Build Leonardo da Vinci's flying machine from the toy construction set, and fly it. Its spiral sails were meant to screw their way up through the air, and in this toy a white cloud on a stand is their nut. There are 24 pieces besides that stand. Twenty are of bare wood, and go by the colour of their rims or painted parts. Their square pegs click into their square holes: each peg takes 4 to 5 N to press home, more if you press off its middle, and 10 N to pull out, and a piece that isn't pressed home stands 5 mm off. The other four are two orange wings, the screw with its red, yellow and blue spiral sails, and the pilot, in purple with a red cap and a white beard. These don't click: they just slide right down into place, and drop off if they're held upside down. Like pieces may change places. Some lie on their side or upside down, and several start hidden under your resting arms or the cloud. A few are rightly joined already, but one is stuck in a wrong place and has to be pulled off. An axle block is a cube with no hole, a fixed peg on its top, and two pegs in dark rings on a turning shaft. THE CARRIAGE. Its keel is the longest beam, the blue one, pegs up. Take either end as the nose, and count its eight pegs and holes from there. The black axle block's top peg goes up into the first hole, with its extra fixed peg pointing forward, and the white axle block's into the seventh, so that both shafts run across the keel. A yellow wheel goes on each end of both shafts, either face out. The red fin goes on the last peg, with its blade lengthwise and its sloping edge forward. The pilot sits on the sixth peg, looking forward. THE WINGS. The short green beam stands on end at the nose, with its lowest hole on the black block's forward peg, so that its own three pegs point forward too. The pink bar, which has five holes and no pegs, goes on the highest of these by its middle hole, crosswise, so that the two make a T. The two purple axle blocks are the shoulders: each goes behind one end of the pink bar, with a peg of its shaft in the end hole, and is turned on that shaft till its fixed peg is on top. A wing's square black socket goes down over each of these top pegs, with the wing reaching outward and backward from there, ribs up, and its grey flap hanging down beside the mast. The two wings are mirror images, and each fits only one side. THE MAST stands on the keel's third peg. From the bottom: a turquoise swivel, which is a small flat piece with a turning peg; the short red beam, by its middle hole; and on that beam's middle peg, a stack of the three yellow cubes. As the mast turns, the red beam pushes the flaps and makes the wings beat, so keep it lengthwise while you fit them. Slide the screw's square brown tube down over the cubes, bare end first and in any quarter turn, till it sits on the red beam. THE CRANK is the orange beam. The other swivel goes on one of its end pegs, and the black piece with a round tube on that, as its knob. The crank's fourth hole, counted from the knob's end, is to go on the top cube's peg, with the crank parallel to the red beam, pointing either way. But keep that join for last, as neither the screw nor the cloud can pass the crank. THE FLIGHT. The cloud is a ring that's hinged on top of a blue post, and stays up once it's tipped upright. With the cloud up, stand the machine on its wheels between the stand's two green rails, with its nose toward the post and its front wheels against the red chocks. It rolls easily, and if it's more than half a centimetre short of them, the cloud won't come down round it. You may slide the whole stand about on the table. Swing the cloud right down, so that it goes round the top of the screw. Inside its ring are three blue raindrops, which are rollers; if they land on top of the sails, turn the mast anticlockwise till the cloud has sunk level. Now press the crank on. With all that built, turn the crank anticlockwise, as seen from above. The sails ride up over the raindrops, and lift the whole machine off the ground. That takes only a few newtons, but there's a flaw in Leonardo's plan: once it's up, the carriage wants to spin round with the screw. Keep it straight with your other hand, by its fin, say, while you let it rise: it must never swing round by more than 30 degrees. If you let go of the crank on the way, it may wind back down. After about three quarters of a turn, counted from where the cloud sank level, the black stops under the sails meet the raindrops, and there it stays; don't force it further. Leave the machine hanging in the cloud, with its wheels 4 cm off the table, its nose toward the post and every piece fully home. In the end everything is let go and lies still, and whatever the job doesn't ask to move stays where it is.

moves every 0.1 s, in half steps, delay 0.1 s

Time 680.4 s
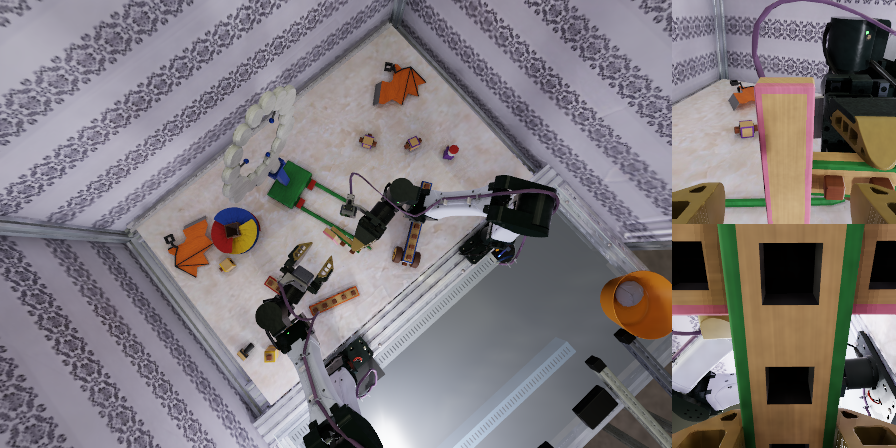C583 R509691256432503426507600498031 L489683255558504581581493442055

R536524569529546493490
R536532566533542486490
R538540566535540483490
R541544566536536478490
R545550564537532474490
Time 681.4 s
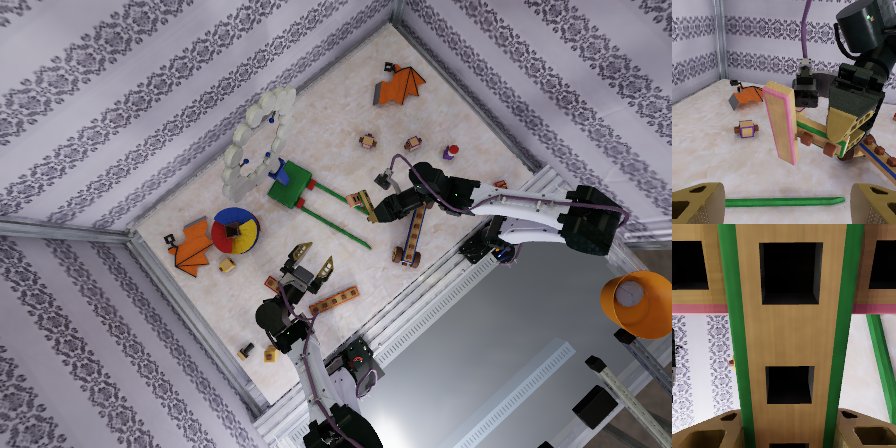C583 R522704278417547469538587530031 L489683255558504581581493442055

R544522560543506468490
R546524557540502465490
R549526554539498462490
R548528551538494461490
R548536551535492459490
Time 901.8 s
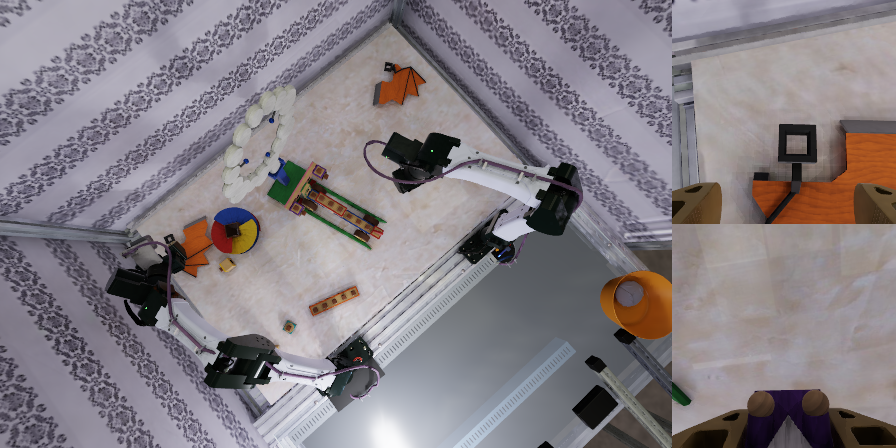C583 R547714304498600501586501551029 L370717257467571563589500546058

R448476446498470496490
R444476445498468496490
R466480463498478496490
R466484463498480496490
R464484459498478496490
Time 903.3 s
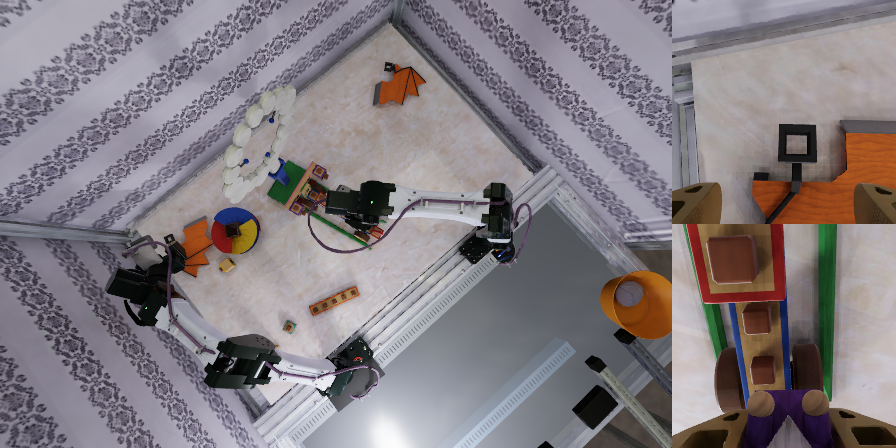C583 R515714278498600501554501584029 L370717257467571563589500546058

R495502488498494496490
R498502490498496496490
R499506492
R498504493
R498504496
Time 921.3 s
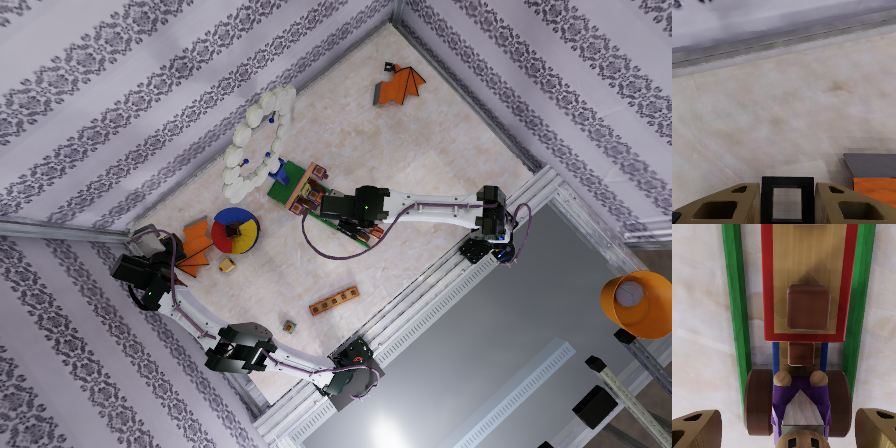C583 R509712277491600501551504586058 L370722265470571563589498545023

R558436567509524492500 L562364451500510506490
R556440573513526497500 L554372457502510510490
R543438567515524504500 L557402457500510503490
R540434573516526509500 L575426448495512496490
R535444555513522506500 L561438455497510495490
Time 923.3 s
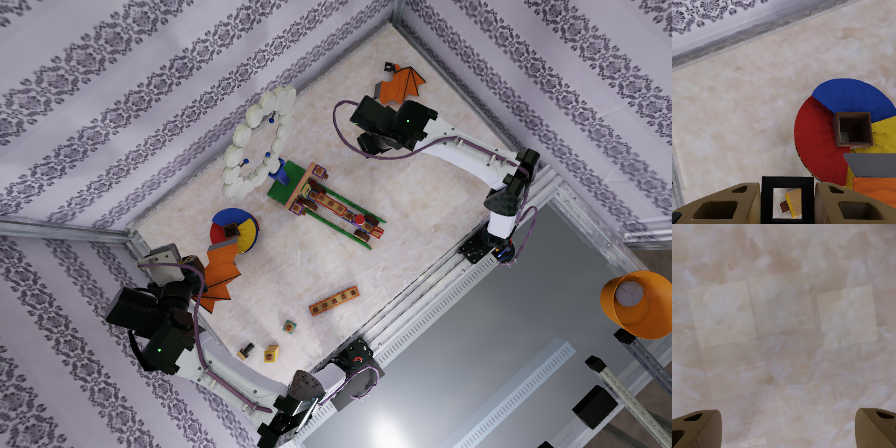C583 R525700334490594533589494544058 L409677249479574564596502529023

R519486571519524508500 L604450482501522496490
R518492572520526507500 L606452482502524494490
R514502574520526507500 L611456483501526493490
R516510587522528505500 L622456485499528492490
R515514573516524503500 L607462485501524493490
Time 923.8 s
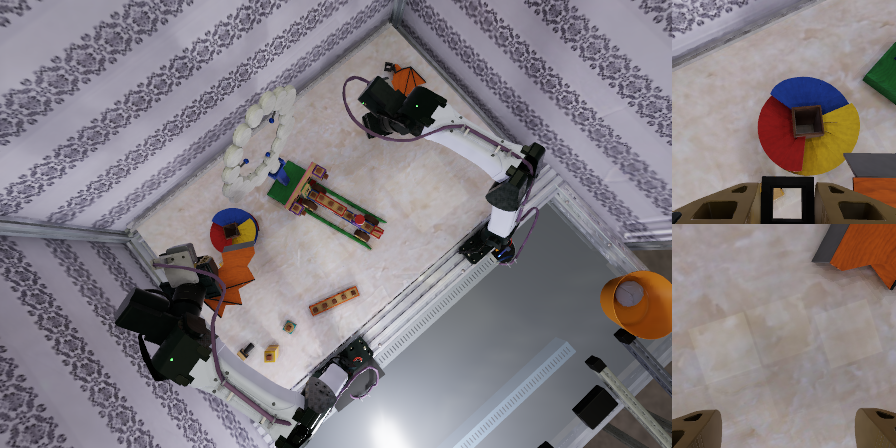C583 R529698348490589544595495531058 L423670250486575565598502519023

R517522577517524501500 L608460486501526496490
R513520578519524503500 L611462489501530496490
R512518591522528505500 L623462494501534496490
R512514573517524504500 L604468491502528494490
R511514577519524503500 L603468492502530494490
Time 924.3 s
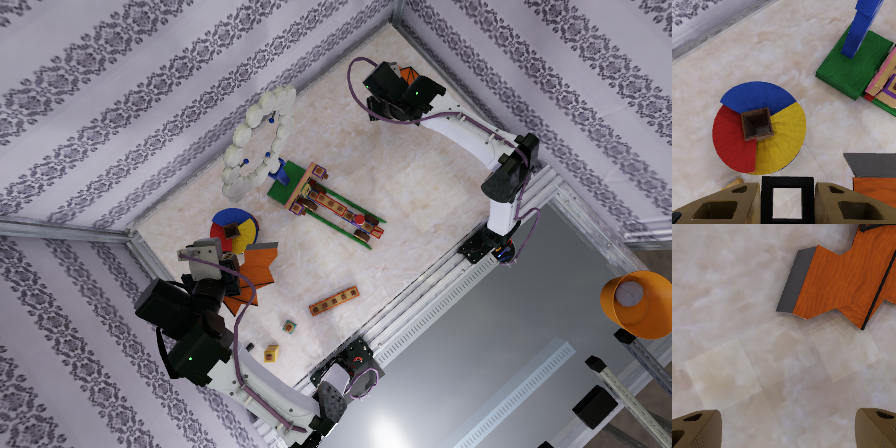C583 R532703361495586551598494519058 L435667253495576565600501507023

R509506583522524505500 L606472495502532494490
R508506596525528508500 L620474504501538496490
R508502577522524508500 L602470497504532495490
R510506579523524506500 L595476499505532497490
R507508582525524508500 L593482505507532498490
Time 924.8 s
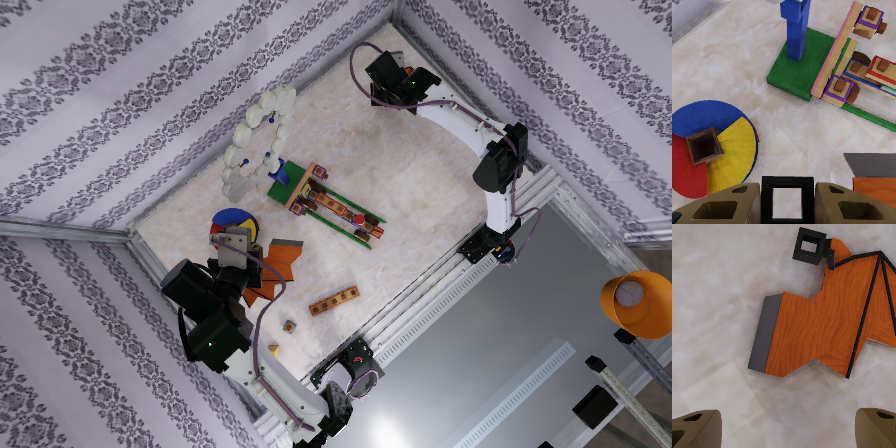C583 R536708374501582557600494507058 L449667258506577563600499491023

R508514596528526508500 L599490513505536497490
R508510577522522505500 L587490505505532497490
R509508570522522505500 L573504512505530497490
R506504565523520506500 L564522520504530495490
R502506569525520508500 L564536533504532495490
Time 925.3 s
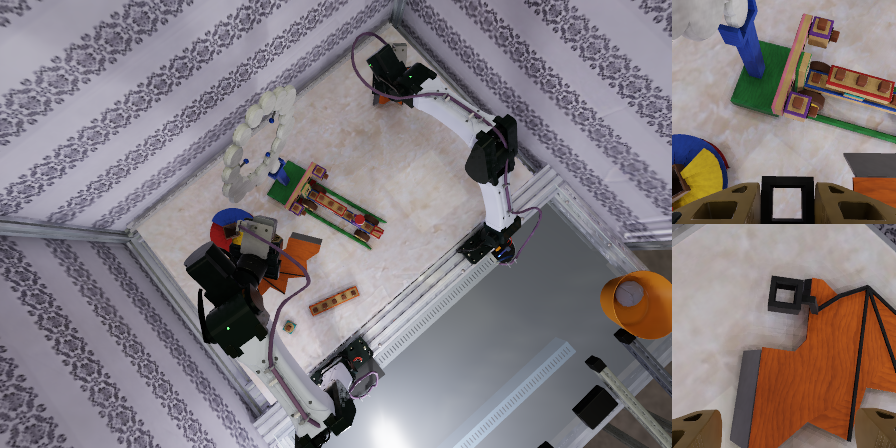C583 R538714387506577564600496496058 L461668264516577562597500475023

R506510565520520507500 L561550546504534495490
R506510558519518505500 L546564551502530494490
R506506549517516504500 L533568551502528494490
R502496535515512504500 L523570551502526494490
R498490527515510504500 L520566548504524495490
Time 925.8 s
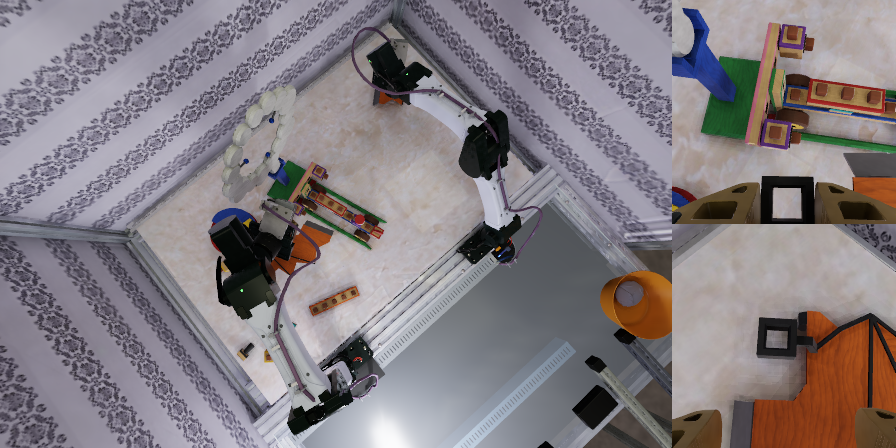C583 R539719394509574567599498490058 L468680276525577558592499461023

R499486520512508505500 L515566547504522495490
R499486517510508503500 L512564544505522494490
R500488516509508502500 L509558539505520494490
R500488516509508502500 L507548532507518495490
R501490514509508502500 L507532519508514496490
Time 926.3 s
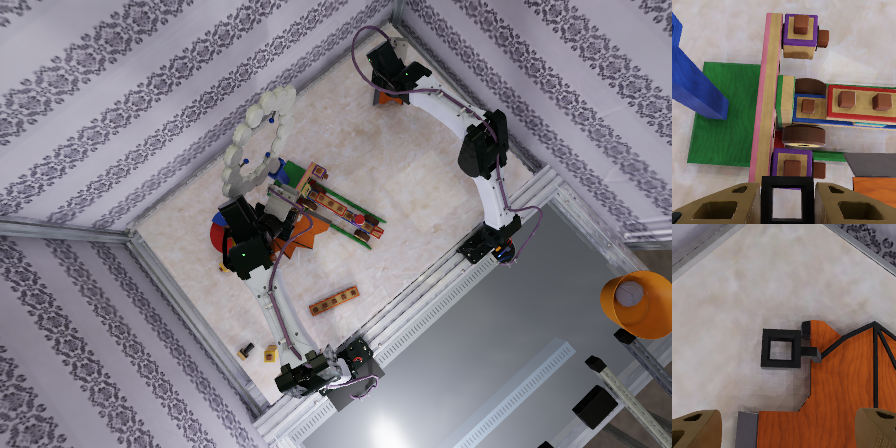C583 R539718395508573568599499489058 L466694285529578555589498455023

R503494513507508501500 L509524508507512495490
R503496513507508501500 L511524499505510494490
R503496513507508501500 L515526492504510493490
R503496513507508501500 L516530487499510492490
R503496513507508501500 L516528484499510492490
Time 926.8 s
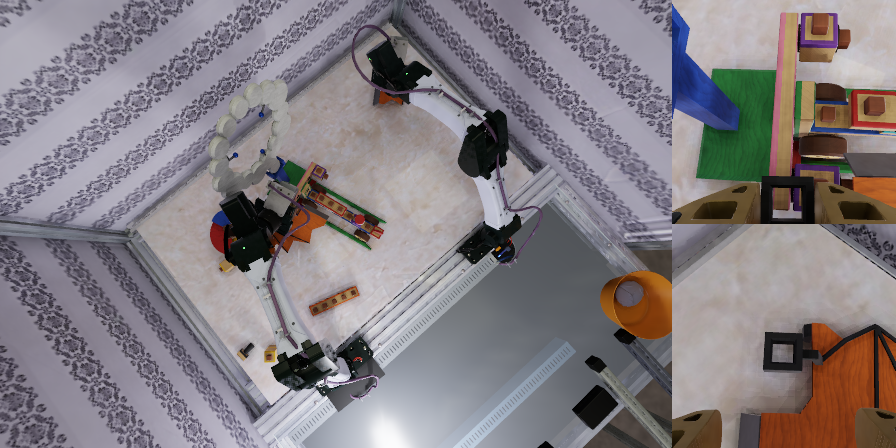C583 R539718395508572569599499489058 L465698288529577557589501454023

R503496513507508501500 L516528484499510492490
R502494510507506501500 L517526483499508492490
R501494508506504502500 L517526483499508492490
R499494504 L517526483499508492490
R500496503 L516520484499508492490
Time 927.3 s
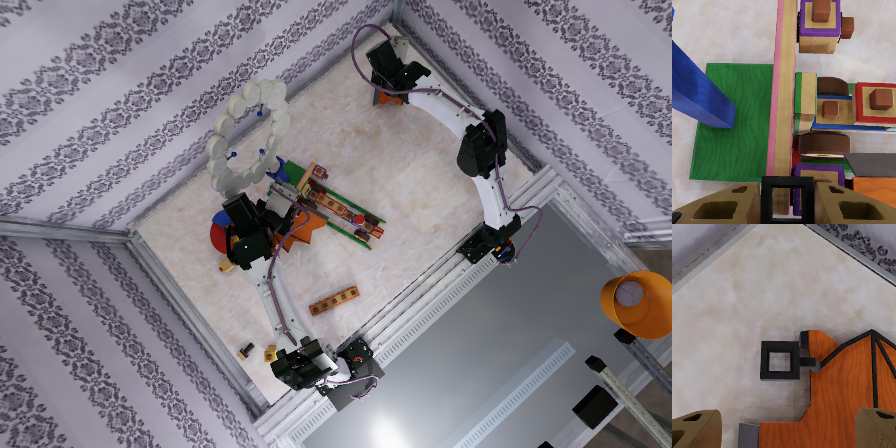C583 R539717397510571570599500486058 L465702288529577557588501453023

L516514484499508492490
L516510484499508492490
L517510483499508492490
L517510483499508492490
L516506484499508492490
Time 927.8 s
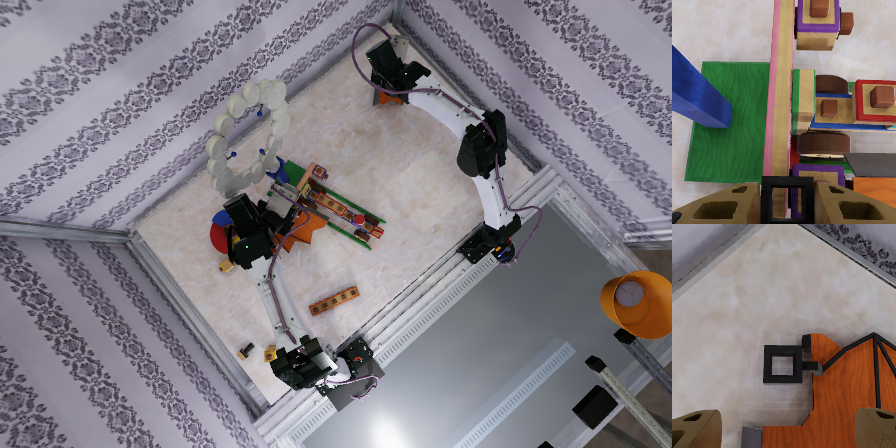C583 R539717397510570571599500486058 L465703288530577557588501453023

L513502487501506493490
L513502487501506493490
L513502487500506494490
L513502487500506494490
L513502487500506494490
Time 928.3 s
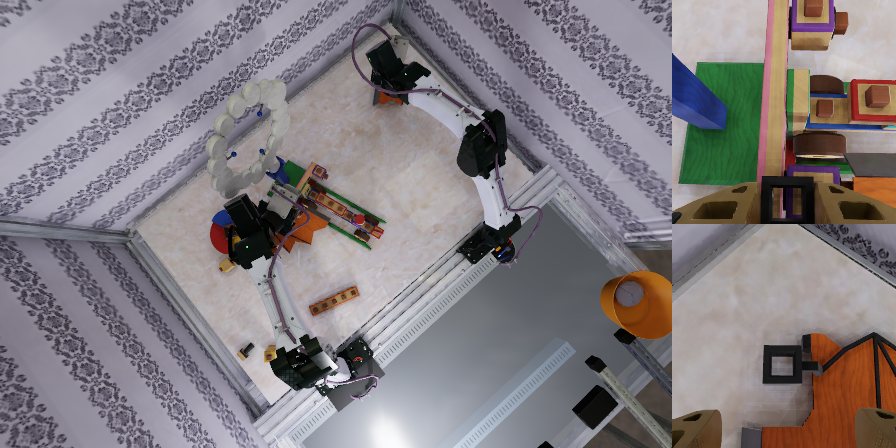C583 R539717397510570571599500486058 L466703288531576557588500452023

R500496500 L512502486500506494490
R500494500 L512502486500506494490
R500494500 L512502486500506494490
R500494500 L513502487500504494490
R500494500 L513502487500504494490
R500494500 L510502488500504494490
R500494500 L508496491
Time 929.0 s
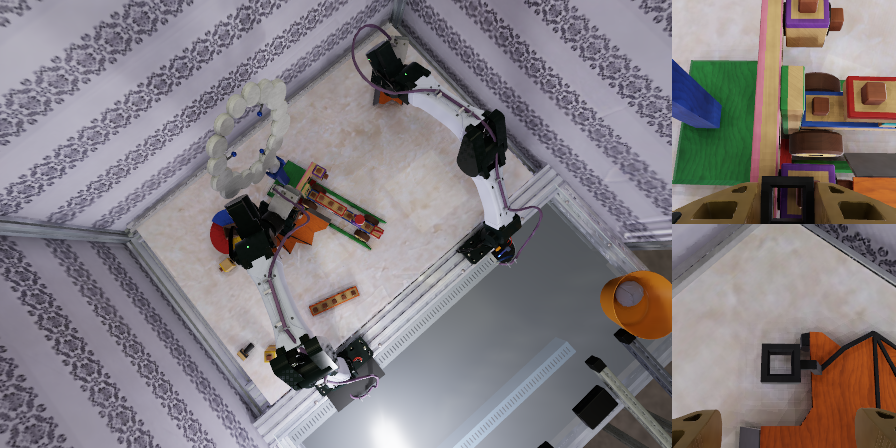C583 R539718397510570571599500486058 L466704287532576556587499451023

R500494500 L508496491
R500494500 L506496492
R500494500 L506496492
R498494499 L506496492
R498494499 L505496491
R498494499 L505496491
R498494499 L505496491
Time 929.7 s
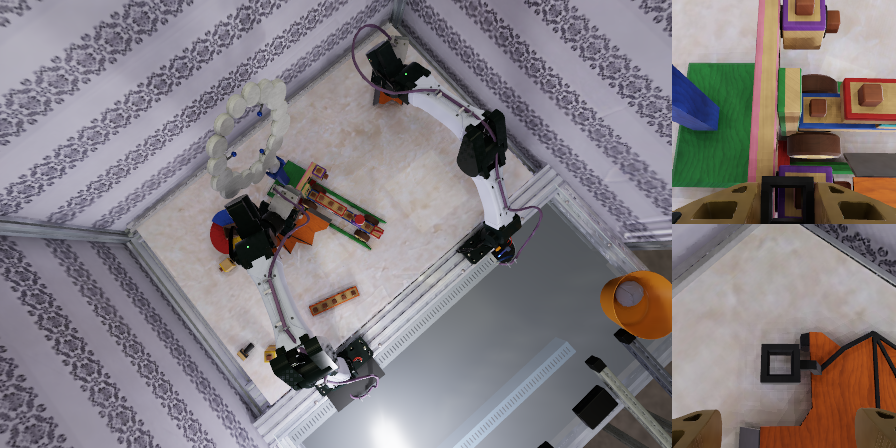C583 R539718397510570571599500486058 L467704287533576556587499450023

R500494500 L505498491
R498494499 L505498491
R498494499 L502498491
R500494500 L502496491
R500496500 L501496493
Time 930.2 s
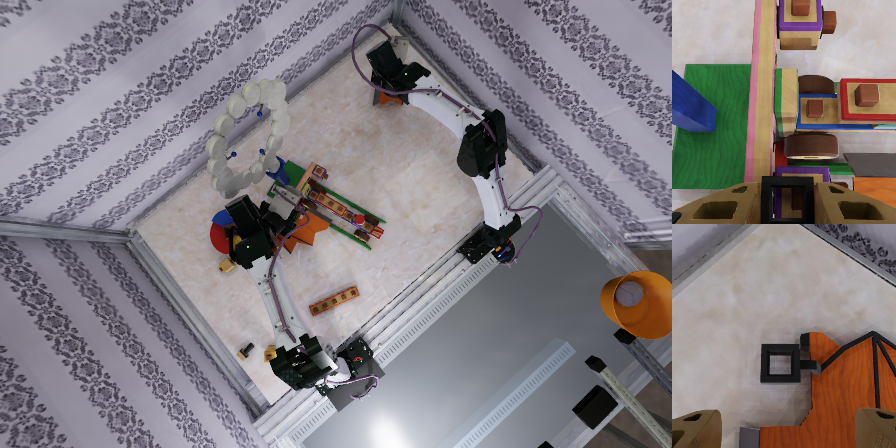C583 R539718397510570571599500486058 L467704287534575556586498449023

R498496499 L501496493
R500494500 L501496493
R500494500 L501496493
R498494499 L501496493
R498494499 L501496493
R500494500 L501496493
R498494499 L501496493
R498496499 L501498493
R500496500 L501496493
R498494499 L501494496
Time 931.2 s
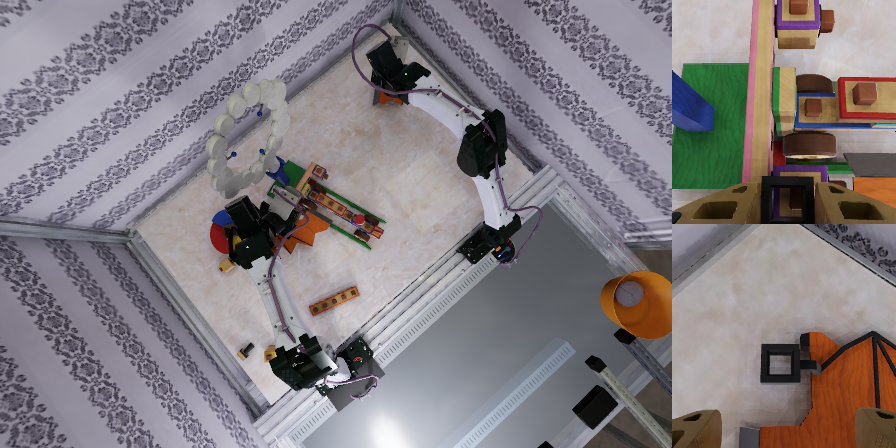C583 R539718397510570571599500486058 L467705287535575556586498450023

R498496499 L501494496
R500494500 L501492498
R498494499 L501492498
R500494500 L501492498
R498496499 L501492498
R500494500 L501492498
R498494499 L501492498
R498494499 L506492500
R498494499 L513492500
R498494499 L519492503
R498496499 L520490504
R500496500 L515490504
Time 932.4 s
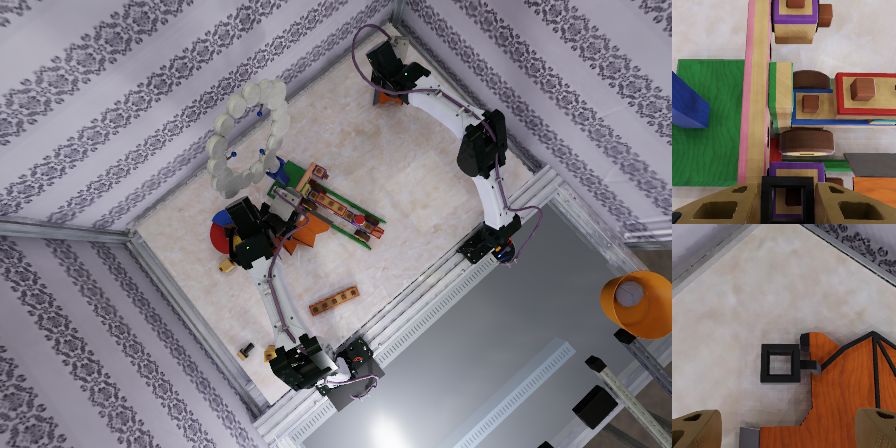C583 R539718397510570571599500486058 L468705286535576555586497450023

R500494500 L513490506
R498494499 L512490507
R500496500 L512490507
R500496500 L510490506
R498496499 L503490505
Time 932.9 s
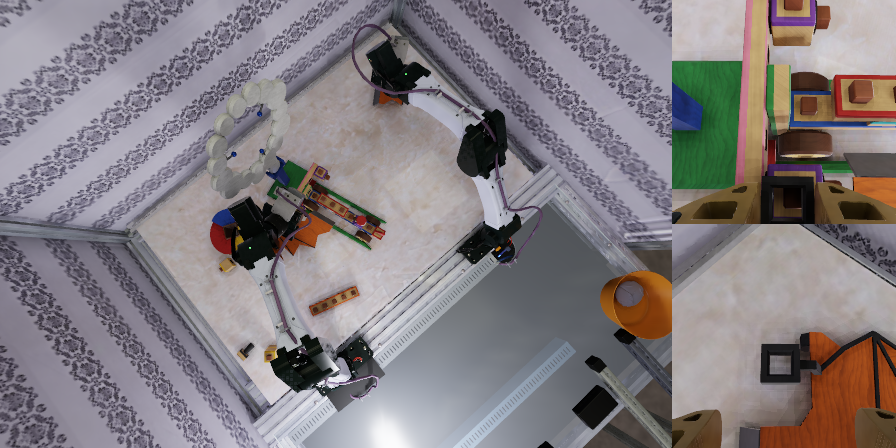C583 R539718397510570571599500486058 L470705286536576555586496449023

R498494499 L495490506
R498496499 L491490505
R498494499 L491490505
R500496500 L491490505
R498494499 L491490505
R498496499 L491490505
R500496500 L491490505
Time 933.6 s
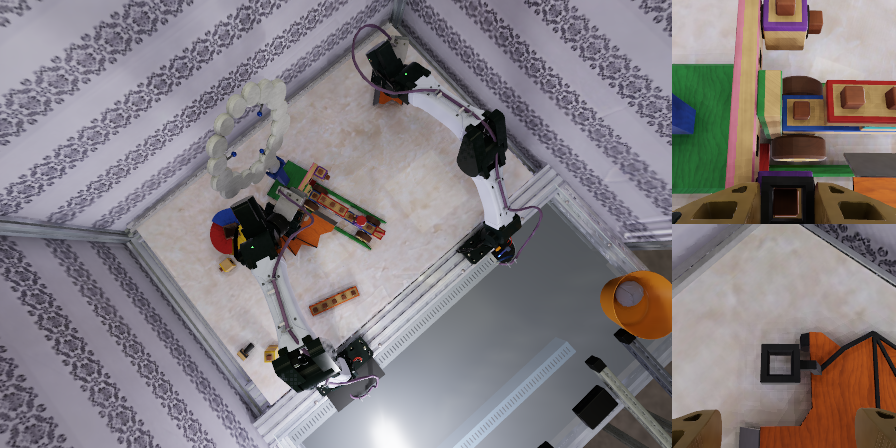C583 R539718397510570571599500486058 L471705286536575555586496449023

R500496500 L491494505
R498496499 L492496504
R498496499 L492498504
R498496499 L493498502
R498496499 L493498502
R500494500 L493498502
R498496499 L493498502
R498496499 L493498502
R498496499 L493498502
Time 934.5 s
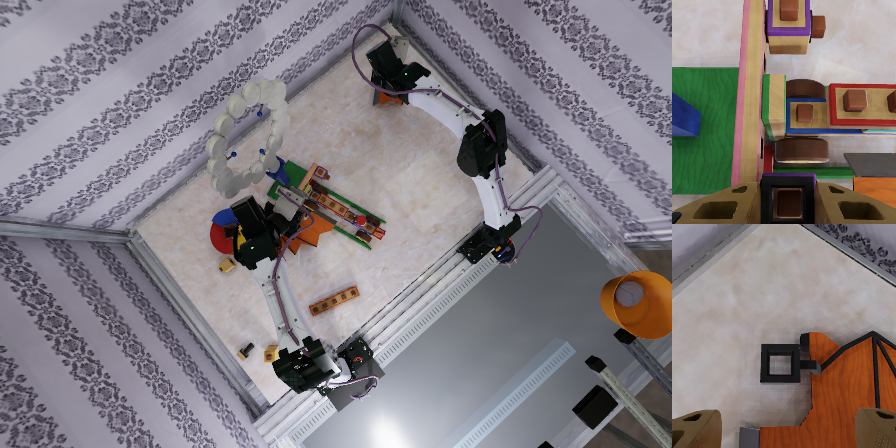C583 R539718397510570571599500486058 L470704287536575556586497449023

R498496499 L496498502
R500494500 L496498502
R500496500 L496498502
R498496499 L496498502
R498496499 L499498502
R498496499
R498496499 L499498502
R500496500
R500496500 L501500498
R500496500 L505502494
R500496500 L504506493
R500496500 L504510493
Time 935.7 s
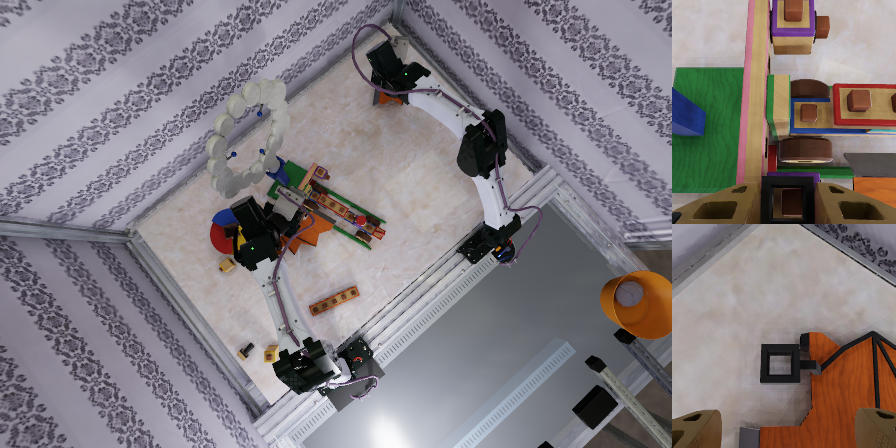C583 R539718397510570571599500486058 L470704286534575556587498450023

R500496500 L501514498
R498496499 L501514498
R500496500 L501516498
R498496499 L500518497
R498496499 L501520496
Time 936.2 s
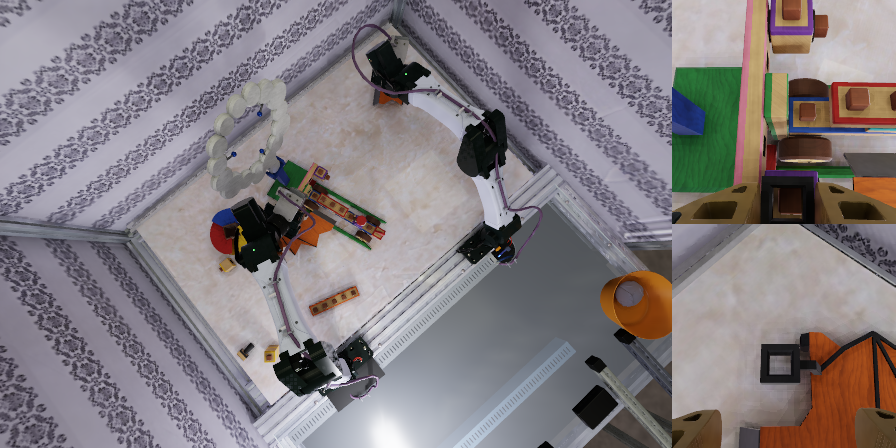C583 R539718397510570571599500486058 L470704286534575557587499450023

R500496500 L500520497
R500496500 L500518497
R498496499 L500516497
R500496500 L501514498
R500496500 L503514497
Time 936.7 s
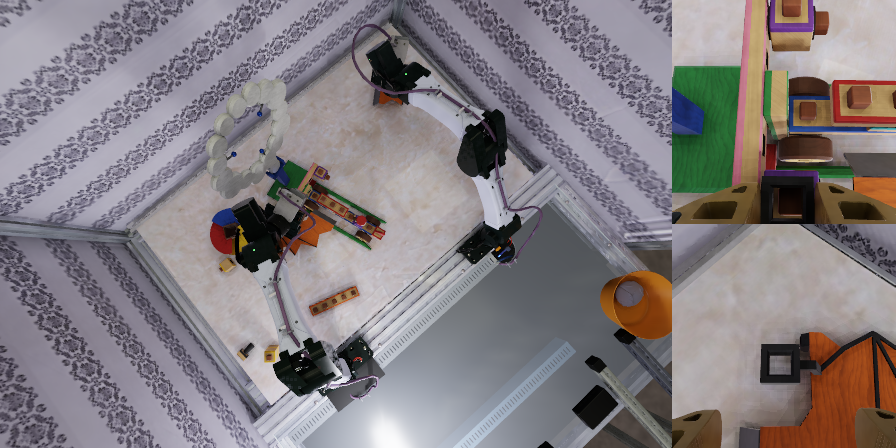C583 R539718397510570571599500486058 L470705286534575557587499450023

R500496500 L501514496
L501514496
R498496499 L501514496
R498496499 L501514496
L501514496
L501512498
R500496500 L501508498
L501508498
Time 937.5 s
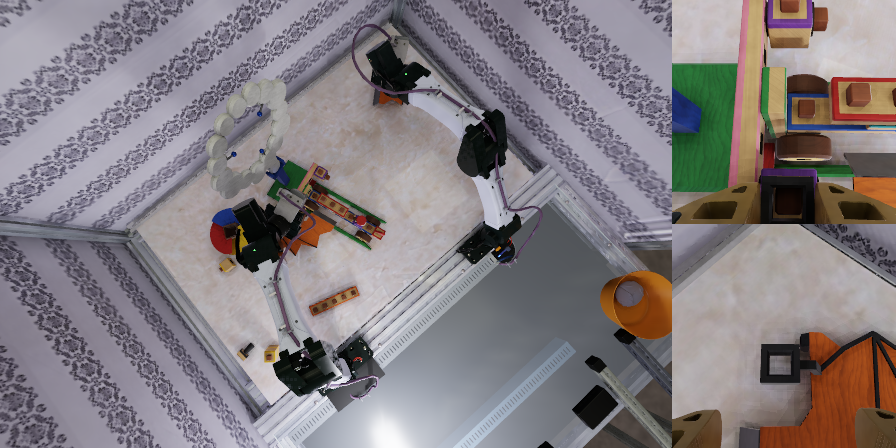C583 R539718397510570571599500486058 L470706286534575557587499450023

L500508500
L501508498
L501508498
L500508500
L500508500
L500508500
L501508498
L501508498
L500508500
L500508500
L500508500
L500508500
L500508500
L500508500
L500508500
L500508500
L501508498
L501508498
L500508500
L500508500
L500508500
L501508498
L500508500
L501508498
L501508498
L501508498
L500508500
L500508500
L501508498
L501508498
L503508500
L503508500
L502508501
L504508501
L506508502
L507508504
L507508504
L509508505
L508508506
L505508504
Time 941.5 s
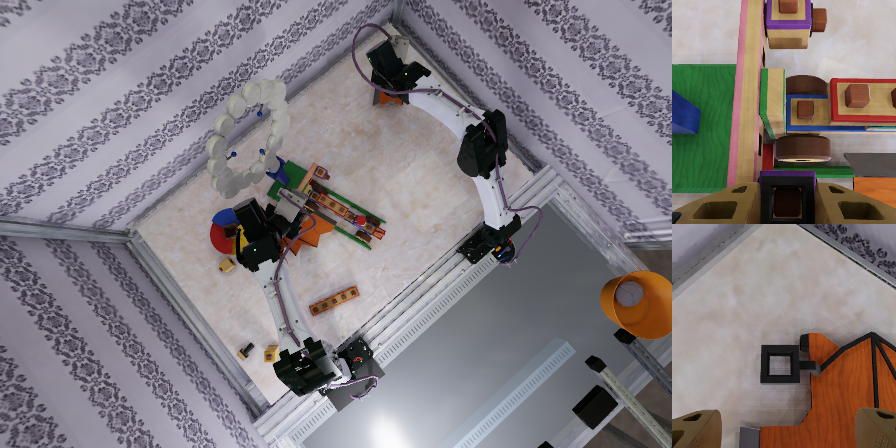C583 R539717397510570571599500486058 L471706286534575557586499450023

L502508501
L500508500
L497508497
L496508499
L498508499
L500508500
L500508500
L500508500
L502508501
L500508500
L500508500
L500508500
L500508500
L500508500
L500508500
L500508500
L500508500
L500508500
L500508500
L500508500
L500508500
L500508500
L500508500
L501506498
L501506498
L501506498
L501506498
L501506498
L501506498
L498508499
L497506497
L497506497
L494506500
L493506502499500502490
L490506499
L488506498
L486506501
L485506503
L489506501
L496500499
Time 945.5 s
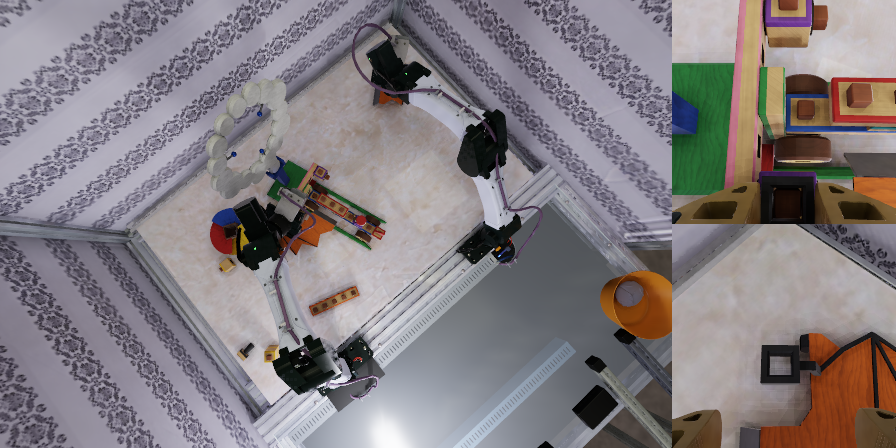C583 R539717397510570571599500486058 L470708286535575556586498450023

L501488498
L505488497502502501490
L504488498
L503488497
L503488497
L501488496
L501488496
L501488496
L503488497
L503490497
L503488497
L501488496
L501490496
L501488496
L503490497
L503490497
L503488497
L501488496
L501488496
L501488496
L503490497
L503490497
L503490497
L501490496
L501490496
L501490496
L503490497
L503494497
L503500500503502505490
hold
L504500501
L502500501
L500502503
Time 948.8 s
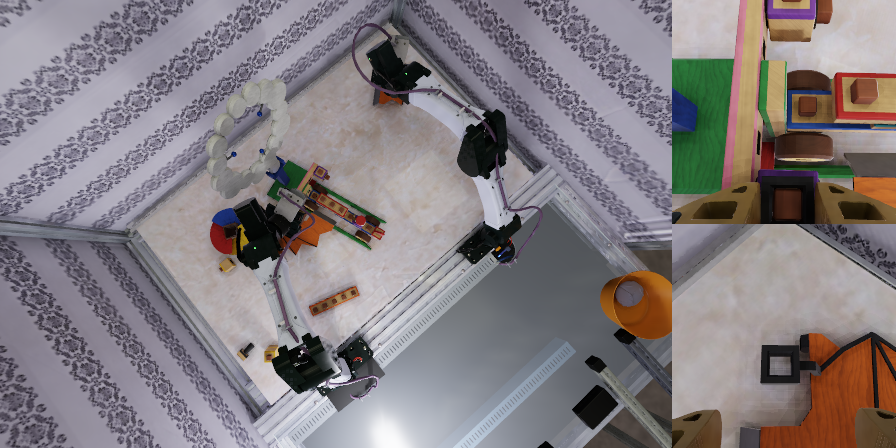C583 R539717397510570571599500486058 L470708286534575556587498450023

L497502500
L497502497
L498502496
L501504493
L504504495
L505504497
L506504500
L504504501
L500504503
L497504503
L497504500
L497506497
L498504499
L500502497
L501502498
L500500500
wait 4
R498512512
R498520522503502503500
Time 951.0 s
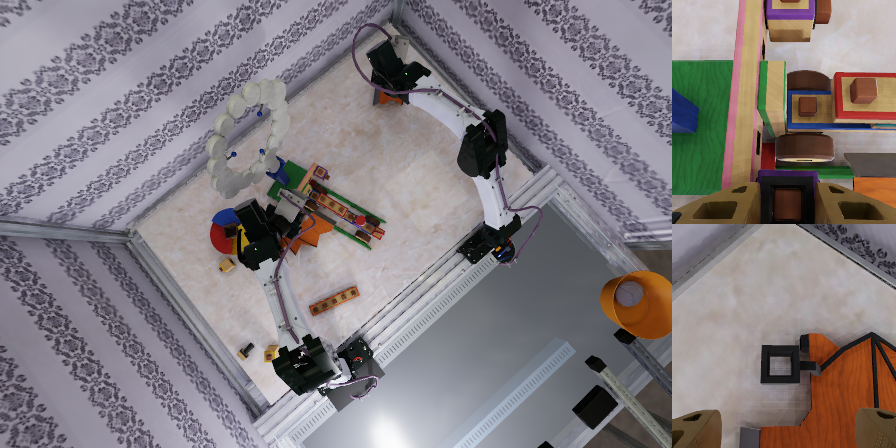C583 R539717397510570571599500486058 L470708286534575557586499450023

R497528526
R504548527
R505558528
R504566527
R504566524
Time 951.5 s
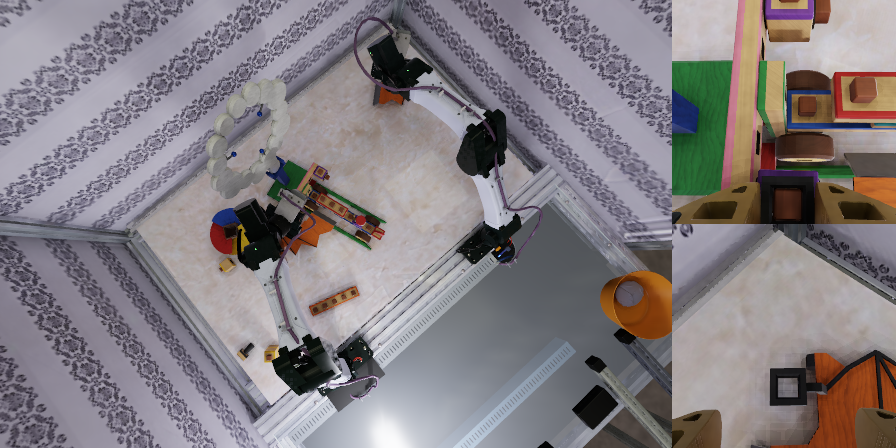C583 R539715400509568573599503485058 L470708286534575557586500449023

R499562523
R499558523
R499556523
R500554518
R500554513
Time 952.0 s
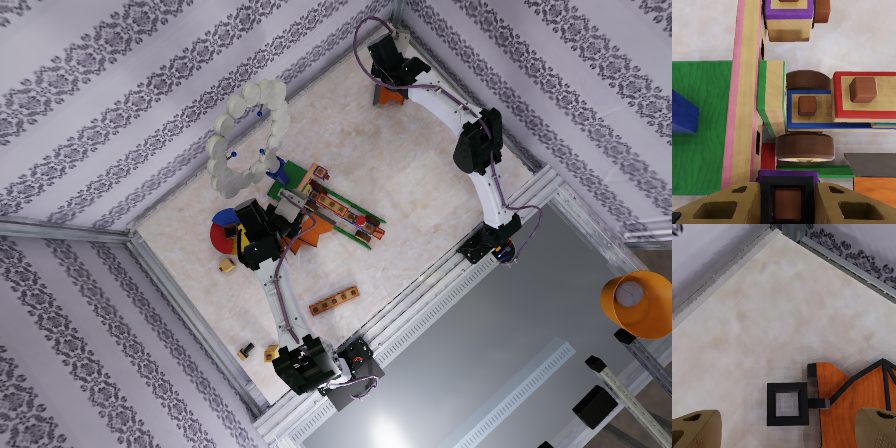C583 R539718403509568573599503484058 L470708286534575557586500449023

R499550510
R498548509
R498548509
R498550509
R498550509
R498550509
R498550509
R498550509
R500544506
R502528504
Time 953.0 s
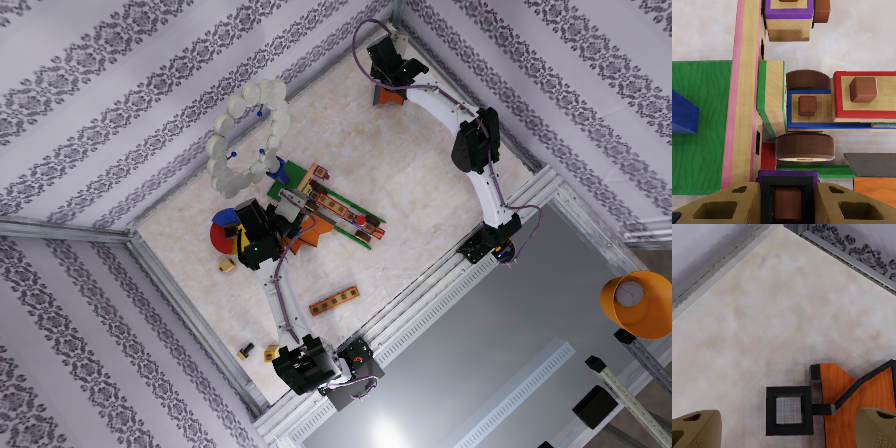C583 R539722404510569572599502485058 L470708286534575557586500449023

R500508503
hold
hold
hold
R500500500500500500460 L500498500500500500540
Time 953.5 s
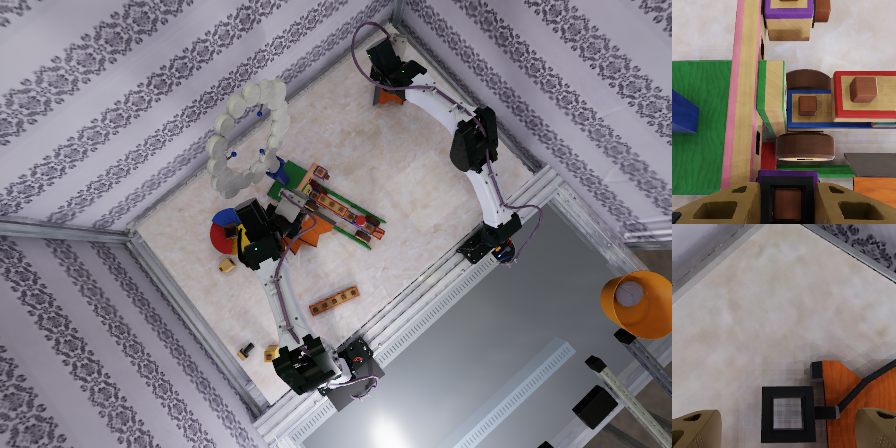C583 R539724404510569572599502485058 L470708286533575557586500449023

R500500500500500500460 L500498500500500500540
R500500500500500500461 L500498500498500499535
R500500500500500500477 L503494503503500497505
R500500500500500500478 L503492505
R500500500500500500478 L504490508505502497500
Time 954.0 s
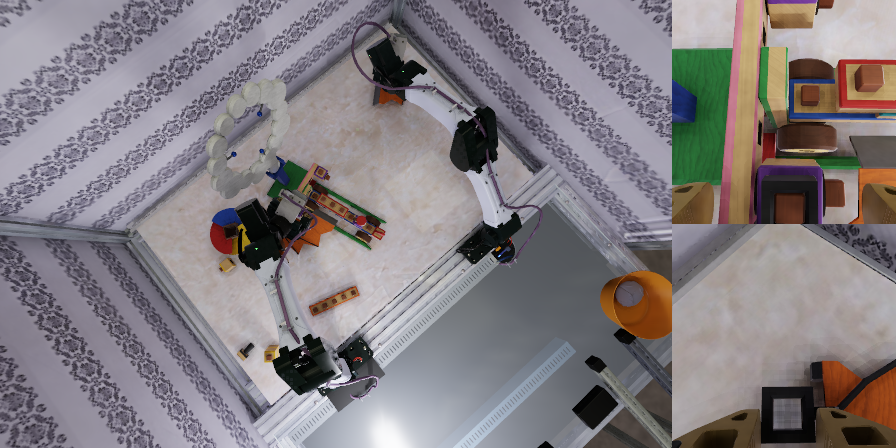C583 R539724404510569572599502485023 L470709285532577555587500450065

L505490507507502495500
L505490507507502495500
R501482498 L495476496507502495500
R501462498 L486462483507500495500
R487446478500492500490 L485452480506510500500
R478440455497486497490 L485442480508518506500
R469442435494480495490 L486432486509524511500
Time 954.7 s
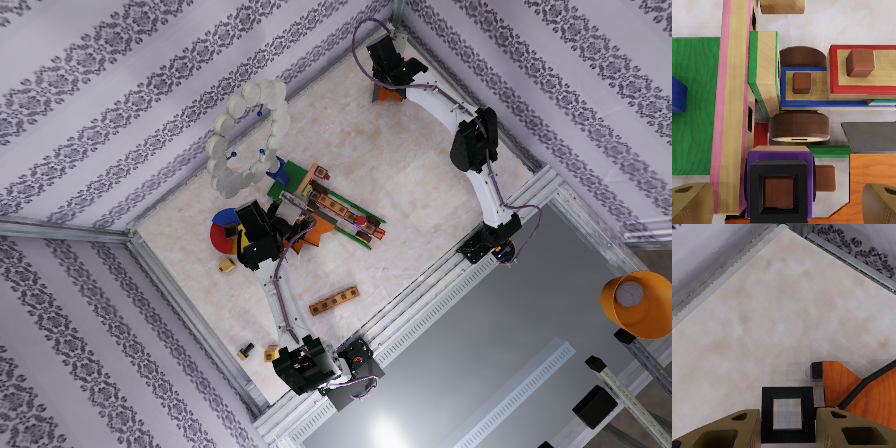C583 R538722405508569572599503486023 L469708283532579551585500447065

R464424418495476496490 L488430477508526512500
R449404408500470500490 L490430465505528512500
R445398401502468501490 L488430456505528512500
R458414428503476503490 L490446463504520508500
R462426434505476504490 L490442453505514507500
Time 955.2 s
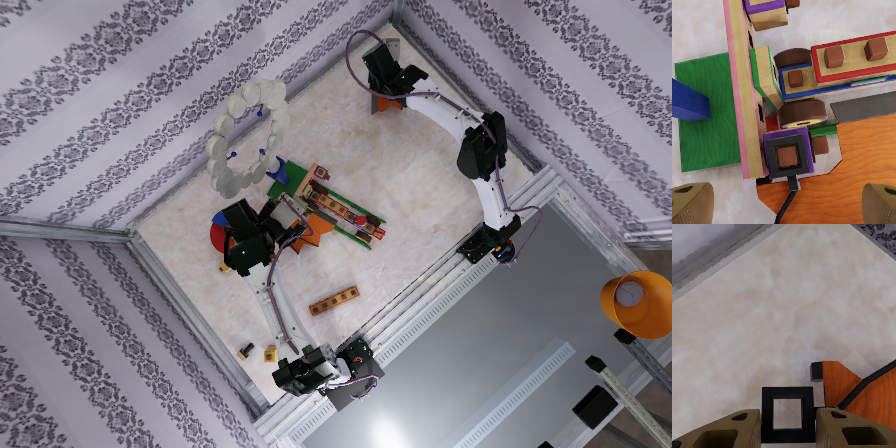C583 R532715393501571570600499500023 L467699280532581548576508435065

R465438429502476501490 L489432441506512508500
R460438414502472501490 L484412432511510509500
R460432430505476504490 L487414447514508509500
R455424426506474505490 L488416443515504507500
R456424424508474506490 L492426435510504506500
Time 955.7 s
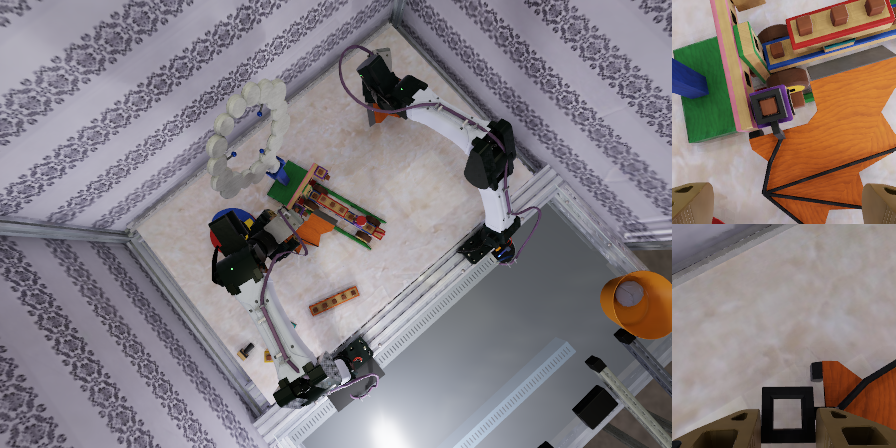C583 R526712381492573568599498514023 L465691270531584545570512430065

R457428414505470504490 L487430422509502505500
R464434431505476507490 L490446437507500504500
R461434428505474507490 L495454431507498501500
R462438424505474507490 L499462423504498501500
R458438410505470504490 L493464408503494500500
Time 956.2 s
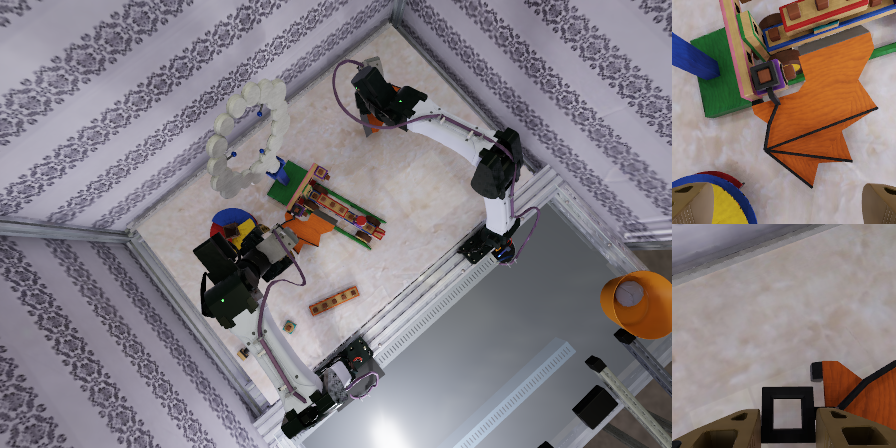C583 R519706370482573566596497529023 L462682258526584547569518430065

R462440427505476507490 L495466431506496500500
R462438424505474507490 L499472429506494500500
R465440421505472507490 L502480423504492498500
R461440410505468504490 L496484408503488500500
R466442425505474507490 L498480431506492500500
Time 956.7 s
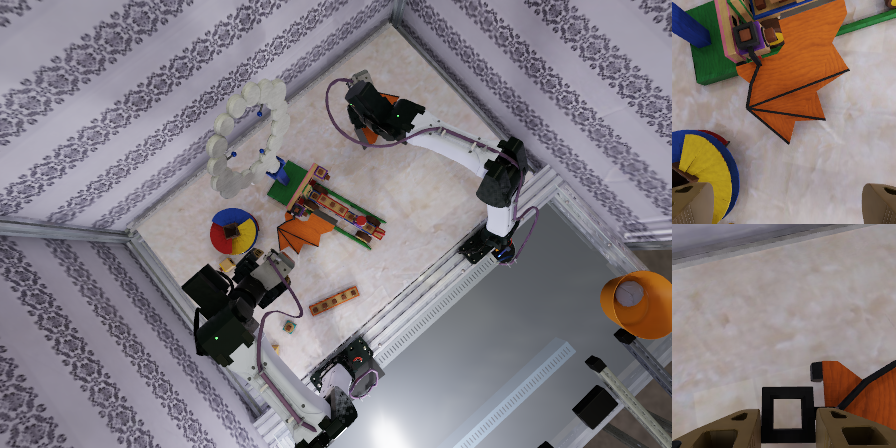C583 R512703358474573562591497542023 L459679245522585548572519434065

R466442422505474507490 L500484432506490500500
R469446419505472507490 L501492428504488498500
R462446408503468505490 L496500411503482497500
R471448423505474507490 L503494434504486498500
R469448422504472508490 L504496436504486498500
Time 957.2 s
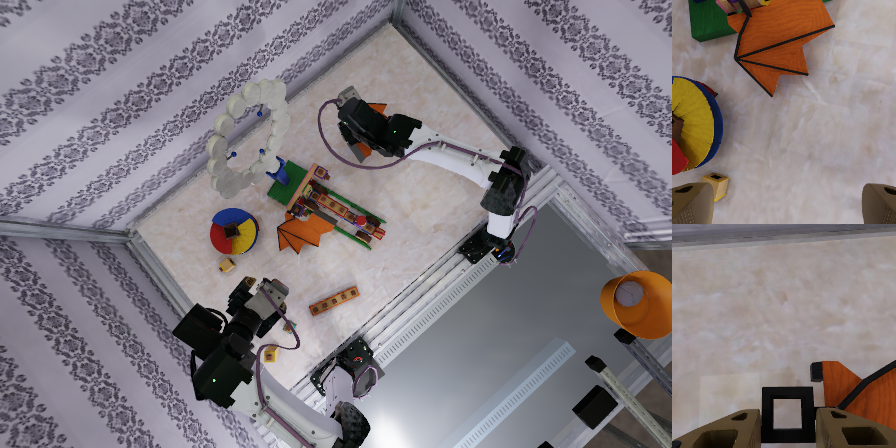C583 R504700346464573557582496557023 L456678230515586549578520441065

R472448419504472508490 L503504432504482495500
R463448407504468508490 L498512415502476494500
R469448422504474508490 L503506437504482495500
R469452419504472508490 L506508443505482497500
R469454419505472509490 L505516439505480497500
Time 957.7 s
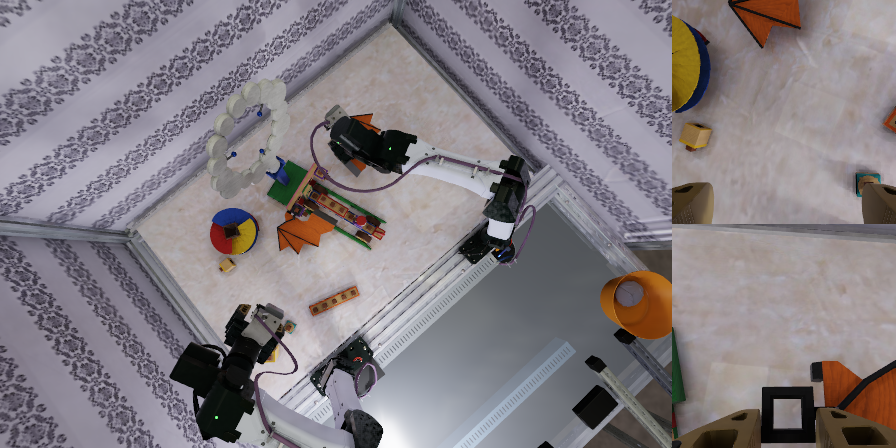C583 R496699332455574550571495570023 L454680216508587549585520451065

R464452409505468509490 L500524422504472495500
R471452423505474509490 L502512447505480497500
R472458424504474511490 L503516450507480498500
R474464428504474511490 L501526446505476497500
R472468424504474511490 L500534435505470497500
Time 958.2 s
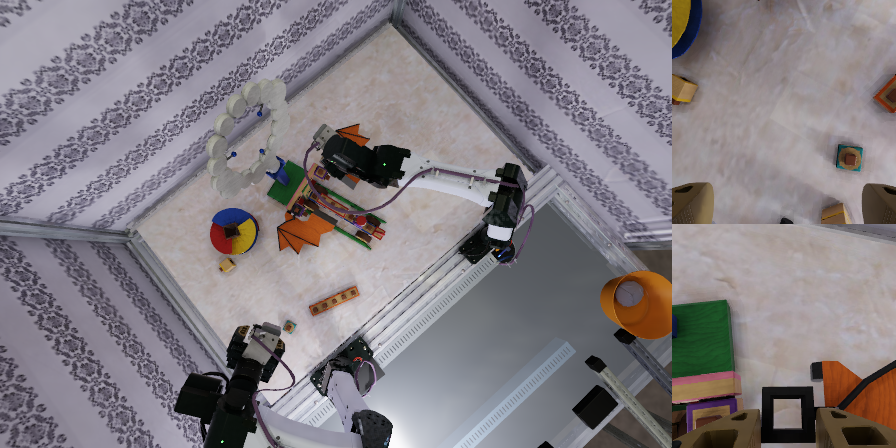C583 R490699321449574544561495579023 L452685204502588548592517464065

R477478434502478510490 L495538438507470498500
R486484452502484510490 L490542440507472501500
R494494469502488510490 L486548442507472501500
R500494479502492510490 L484554445507474501500
R499490483502494510490 L483558449507476501500
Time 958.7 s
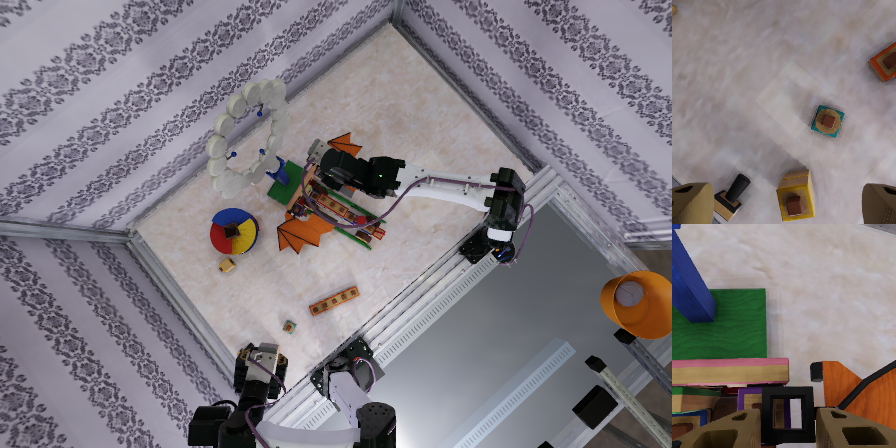C583 R487704314445574539553494585023 L452697188498589546599510487065

R497482487501496511490 L481560451506476502500
R500484487501496511490 L482568456507480501500
R503488487501496508490 L481576460507482498500
R507490488500498506490 L481578466508486496500
R510492488 L482556477507490501500
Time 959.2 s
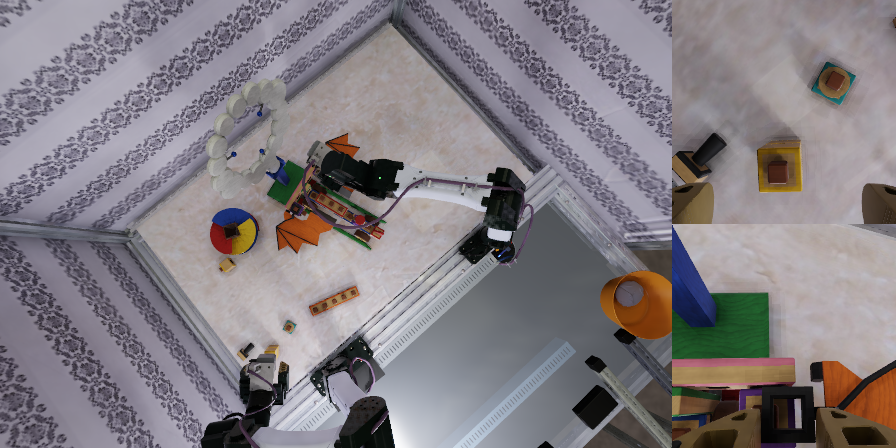C583 R485705315442571540553495585023 L451709179496589546600505499065

R512492486 L483546483507492501500
R513492485 L486542488507494501500
R513490485 L491546489510494498500
R513492485 L495542493510494498500
R513492485 L495530496508494499500
